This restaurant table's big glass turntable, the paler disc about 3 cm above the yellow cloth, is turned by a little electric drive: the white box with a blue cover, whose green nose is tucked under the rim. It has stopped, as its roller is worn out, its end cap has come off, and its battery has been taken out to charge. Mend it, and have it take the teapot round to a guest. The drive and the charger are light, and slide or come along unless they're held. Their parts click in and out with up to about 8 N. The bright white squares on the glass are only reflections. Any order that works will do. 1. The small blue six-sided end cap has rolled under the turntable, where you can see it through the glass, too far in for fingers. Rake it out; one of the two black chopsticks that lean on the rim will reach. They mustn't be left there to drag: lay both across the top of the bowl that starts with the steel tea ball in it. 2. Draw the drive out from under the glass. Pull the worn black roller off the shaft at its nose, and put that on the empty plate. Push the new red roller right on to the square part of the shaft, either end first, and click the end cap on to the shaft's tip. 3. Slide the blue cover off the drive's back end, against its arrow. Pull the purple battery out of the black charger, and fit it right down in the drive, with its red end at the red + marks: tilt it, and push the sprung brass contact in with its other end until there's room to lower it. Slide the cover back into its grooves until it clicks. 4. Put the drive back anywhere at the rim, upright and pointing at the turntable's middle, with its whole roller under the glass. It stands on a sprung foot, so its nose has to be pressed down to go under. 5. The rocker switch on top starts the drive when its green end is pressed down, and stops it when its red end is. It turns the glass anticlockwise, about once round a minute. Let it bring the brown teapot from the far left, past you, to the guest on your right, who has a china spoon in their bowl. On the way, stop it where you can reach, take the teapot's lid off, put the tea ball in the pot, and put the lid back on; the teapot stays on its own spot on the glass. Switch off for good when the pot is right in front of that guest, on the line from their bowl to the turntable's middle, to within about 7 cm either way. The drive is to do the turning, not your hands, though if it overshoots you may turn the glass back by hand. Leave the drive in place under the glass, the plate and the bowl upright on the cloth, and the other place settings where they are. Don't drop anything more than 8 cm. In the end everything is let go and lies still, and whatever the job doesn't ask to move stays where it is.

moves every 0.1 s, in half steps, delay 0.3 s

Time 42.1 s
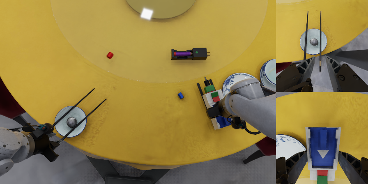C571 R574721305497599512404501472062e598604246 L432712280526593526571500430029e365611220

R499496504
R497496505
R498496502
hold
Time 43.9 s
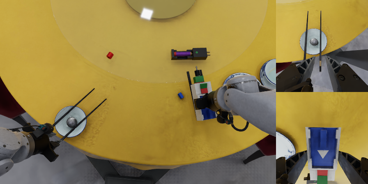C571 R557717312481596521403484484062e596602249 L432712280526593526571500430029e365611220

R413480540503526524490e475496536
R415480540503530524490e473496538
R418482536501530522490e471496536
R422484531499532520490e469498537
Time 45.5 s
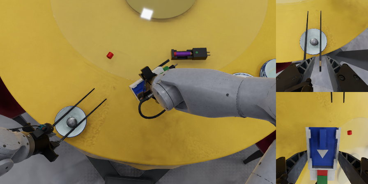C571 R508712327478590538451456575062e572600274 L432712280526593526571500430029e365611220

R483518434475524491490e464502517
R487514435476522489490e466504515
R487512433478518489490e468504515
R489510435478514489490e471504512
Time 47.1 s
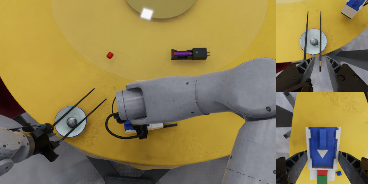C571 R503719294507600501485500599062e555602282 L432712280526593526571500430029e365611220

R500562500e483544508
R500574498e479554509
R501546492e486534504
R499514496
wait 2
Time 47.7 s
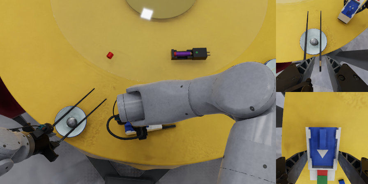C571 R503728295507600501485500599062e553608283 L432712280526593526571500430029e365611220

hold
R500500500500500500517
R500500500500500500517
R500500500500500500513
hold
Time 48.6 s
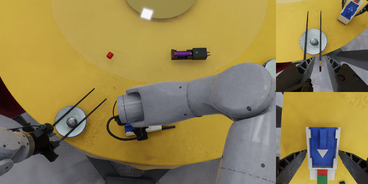C571 R503729294507600501485500599078e553609283 L432712280526593526571500430029e365611220

R518500501494500529500
R527500502497502519500
R524500501497502519500
R518498498495500525500
R528500500495504523500
R522500501495502521500
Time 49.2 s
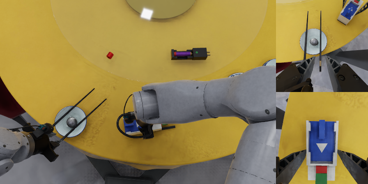C571 R505729295491600499484500599078e561608280 L432712280526593526571500430029e365611220

R522500501497502519500
R522502501497502519500
R518502500496502517500
R518502500496502513500
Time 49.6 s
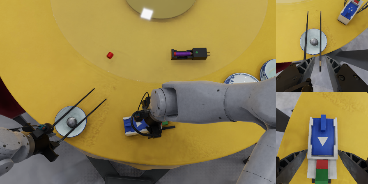C571 R508729295475597496484500599078e570607276 L432712280526593526571500430029e365611220

R516502498496502513500
R514504498498502512500
R514504498497502510500
R514502496497500510500
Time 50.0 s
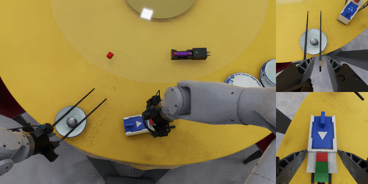C571 R510728296463593495484500599078e575608273 L432712280526593526571500430029e365611220

R512502498497500510500
R510504497497502506500
R510504499497502506500
R510502497497500508500
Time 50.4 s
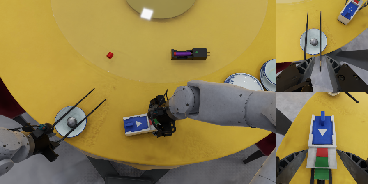C571 R512728296455589494484499599078e578610270 L432712280526593526571500430029e365611220

R512502498497500510500
R512502496497500510500
R512504498497502510500
R510504499497502510500
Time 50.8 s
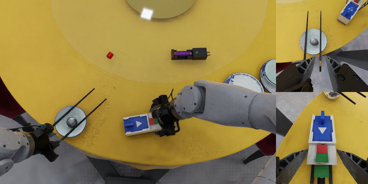C571 R513728296450586493485499599078e580611269 L432712280526593526571500430029e365611220

R510502499497500508500
R508502497
R504502497
hold
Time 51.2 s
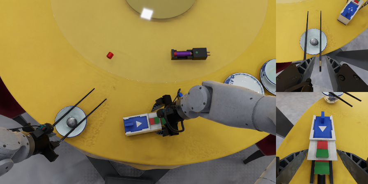C571 R515728296443582492485499599078e582613267 L432712280526593526571500430029e365611220

hold
R502500498498500500472
R500500498500500500472
R500500500500502500483
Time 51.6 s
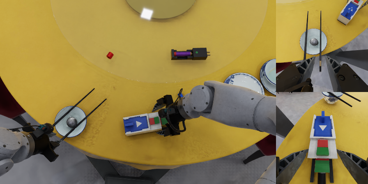C571 R515728296442581491485500599078e582614267 L432712280526593526571500430029e365611220

R500502500500500500489
R500500500500500500489
R500500500500500500489
hold
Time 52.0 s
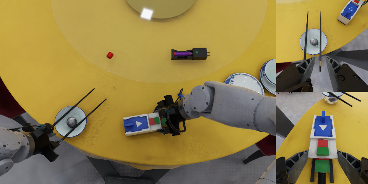C571 R515728296442581491485500599062e582614267 L432712280526593526571500430029e365611220

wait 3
L502500502500502500500e499500508
L510504511500508502500e500500528
L521508521500516502500e500500555
L535510534502522502500e503502580
L554510541504528499500e512504599
L574512540502532498500e522508614
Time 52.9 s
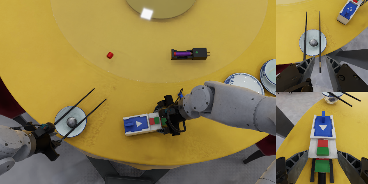C571 R515728296442581491485500599062e582614267 L434712282527593525568500427029e365611224

L593510542503534495500e535510622
L613508541505536493500e548514627
L627506531505536491500e561520621
L638504517503536490500e570524611
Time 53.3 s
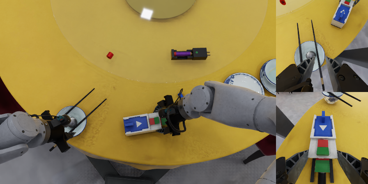C571 R515728296442581491485500599062e582614267 L445714289532592521553501415029e368612243

L640500505502534488500e574524599
L633496496502528488500e574524581
L615494488501524490500e565522564
L591492487501518490500e553516545
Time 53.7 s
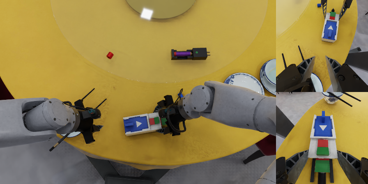C571 R515728296442581491485500599062e582614267 L471715295543589515531501405029e379615266

L555494490499510492500e532510526
L522500495e514506510
L506500499
hold
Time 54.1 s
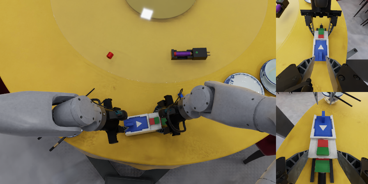C571 R515728296442581491485500599062e582614267 L491714293551586509517500401029e391619278

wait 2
L503514504e506508503
L501542506500502500500e515518508
L497552506e517522508
L494534501e511514505
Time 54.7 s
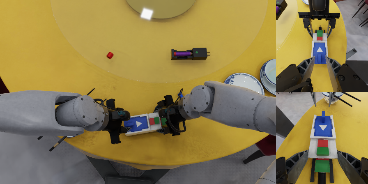C571 R515728296442581491485500599062e582614267 L493714293552585508516500401029e392620279

L498512498
hold
hold
hold
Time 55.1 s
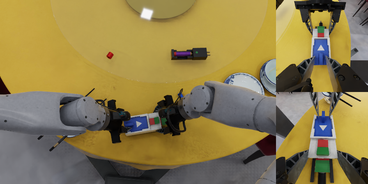C571 R515728296442581491485500599062e582614267 L492721294551585507515500401029e394622280

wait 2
L498500500500500502470
L498500500500500502470
L500498500500500500483
L500498500500500500492
L500498500500500500492
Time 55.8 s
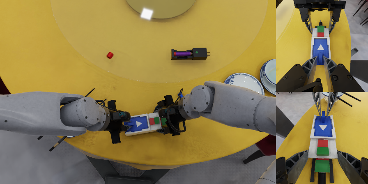C571 R515728296442581491485500599062e582614267 L492721293551586507515500401012e395622280

L500498500500500500492
L494500499
L486500498
L477500497
L469502496
L471502498
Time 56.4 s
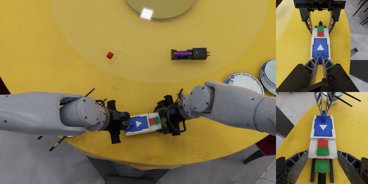C571 R515728296442581491485500599062e582614267 L492721293551586507515500401008e394622280

L473502498
L471502498
L473502498
L473502498
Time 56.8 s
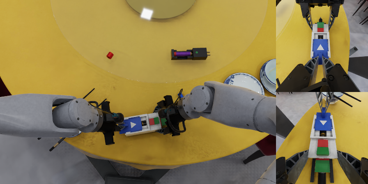C571 R515728296442581491485500599062e582614267 L486721292551586507515500401008e390621277

L471500496
L471500496
L473502498
L473502498
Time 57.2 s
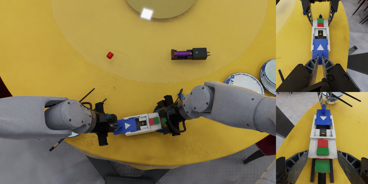C571 R515728296442581491485500599062e582614267 L481722292551586507515500401008e387619274

L473502496
L473502496
L475500497
L477500497
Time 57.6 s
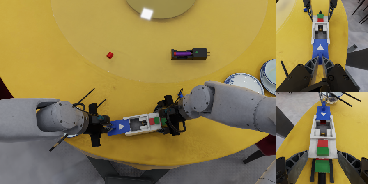C571 R515728296442581491485500599062e582614267 L476722291551586507515500401008e383618271

L484500498
L486504498
L488508498
L490508497
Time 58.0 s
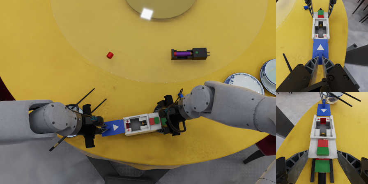C571 R515728296442581491485500599062e582614267 L471722290551586507515500401008e381617268

L494512499
L496514499498500502492
L498516498499500504492
L500514500499500506492
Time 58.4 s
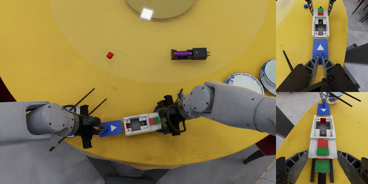C571 R515728296442581491485500599062e582614267 L469723290551586508515500401008e380617267

L500510500
L500508502
L498510500500500502492
L500510500501500504492
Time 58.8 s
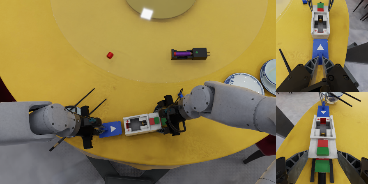C571 R515728296442581491485500599062e582614267 L469726290549587507515499401008e381618268

L500510500
L500510500498500502492
L500510502
L500508502499500504492
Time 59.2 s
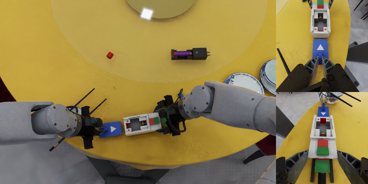C571 R515728296442581491485500599062e582614267 L469727290547588507515500401008e382618269

L500508500
L502508502
L500510500
L502508500
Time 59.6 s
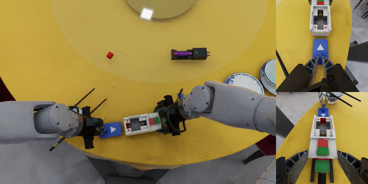C571 R515728296442581491485500599062e582614267 L468729290545589506515499401009e383619270

L500508500
L500506502
L500504502
hold
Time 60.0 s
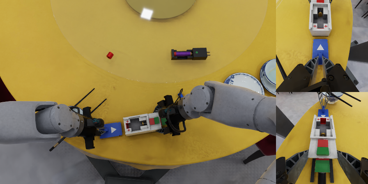C571 R515728296442581491485500599062e582614267 L469730290545589506515499401009e384620271

hold
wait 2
R500500500500500500522 L500500500500500498522
R500500500500500500522 L500500500500500498522
R500500500500500500516 L498502500500500500517
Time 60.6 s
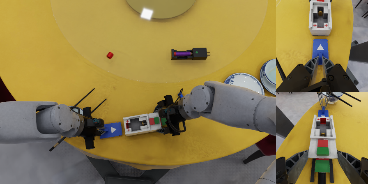C571 R515728296442581491485500599062e582614267 L468731290545589506515499401009e384620271

hold
hold
hold
hold
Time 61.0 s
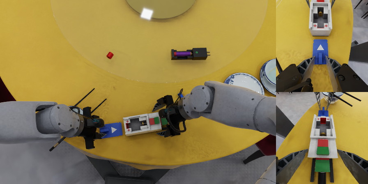C571 R516728296442581491485500599082e582614267 L469731290546589506515499401029e384620271

R498488500 L500490500
R498476500 L500480500
R498472500 L502476500
R500472500 L502474502
R500470498 L502472502
R498472500 L502474502
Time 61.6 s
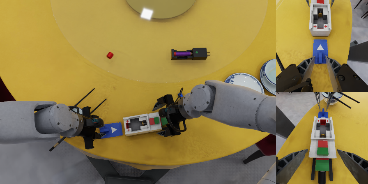C571 R515726296442581491485500599082e583612266 L468729290545589506515499401029e383619270

R498472500 L502474502
R500470498 L502472502
R500472498 L502474502
R498482500 L502484502
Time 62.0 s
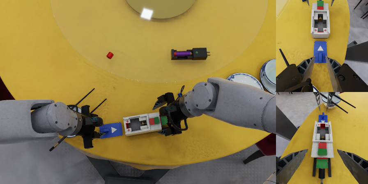C571 R516721296442581491485500599082e585609264 L468725290545589506515499401029e382617269

R498488500 L502494500
R498490498 L502496500
R498490498
R498490498
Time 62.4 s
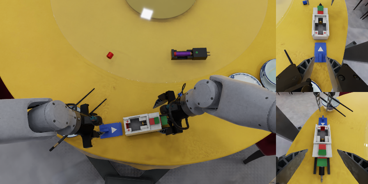C571 R516717296442581492485500599082e586606263 L468721290545589506515499401029e380615268

R500490498
R500490498
R500492498
R498490498
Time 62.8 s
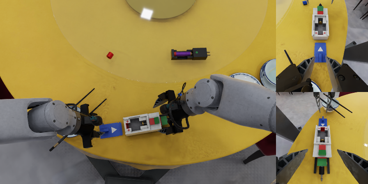C571 R516715296442581491485500599082e586605262 L468721290545589506515499401029e380615268

R498490498
R498494498
R498496498
hold
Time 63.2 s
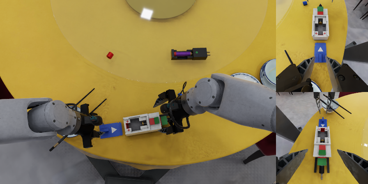C571 R516714296442581492485500599082e587604262 L469721290546589506515499401029e380615268

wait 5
R505502505504498499500e500500500
R517508522511494492500e498498502
R535514546522488485500e495496505
R546514570533484479500e491492509
R553510588541480476500e489490512
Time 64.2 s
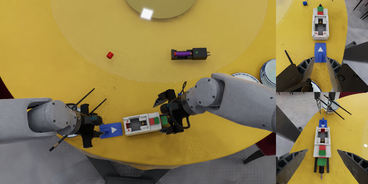C571 R516713297443582492484498599082e587604262 L469721290546589506515499401029e380615268

R556504599545476472500e486490514
R555496607545474472500e486490514
R549484608545472474500e486488514
R542476601541474476500e488488512
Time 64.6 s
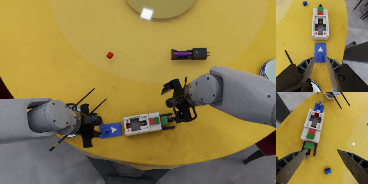C571 R526716311457590507469478593082e585602263 L469721290546589506515499401029e380615268

R532474586535478479500e489490510
R523476567526482484500e491492507
R512484543517490490500e493494505
R503492520507496495500e496498503
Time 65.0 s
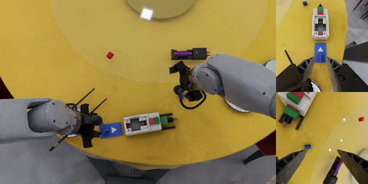C571 R536713331471592528447461575082e583600265 L469721290546589506515499401029e380615268

R499498504
hold
hold
hold
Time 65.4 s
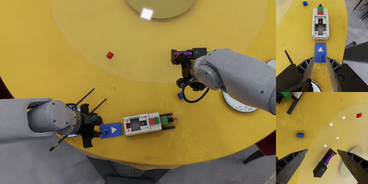C571 R538710338475590535440457567082e582599266 L469721290546589506515499401029e380615268

R500502502e500502500
R503500510504496497500e498502502
R509498521509494495500e496502503
R511496533515490492500e495502505
R514496541519486489500e493504507
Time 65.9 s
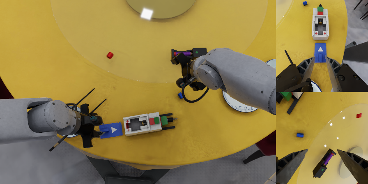C571 R539710339475590535439457567082e582600266 L469721290546589506515499401029e380615268

R513492547520482487500e491504509
R514490555524480485500e489504512
R510486559526476482500e488504512
R506484560528472482500e486506512
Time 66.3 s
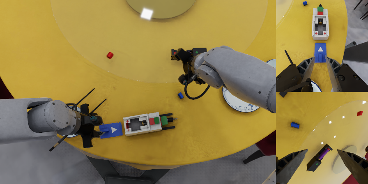C571 R541709346478587543430455556082e581600267 L469721290546589506515499401029e380615268

R501478563530468482500e486506514
R496478561529464478500e484508514
R490478558529462478500e482508515
R479478551529458478500e480508515
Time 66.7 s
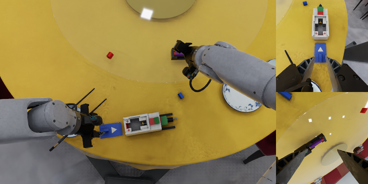C571 R543706358479580556416456532082e579601269 L469721290546589506515499401029e380615268

R476482544527454474500e480508515
R471486536525452474500e480510515
R468490529522450473500e480510515
R466496519518448471500e478510515
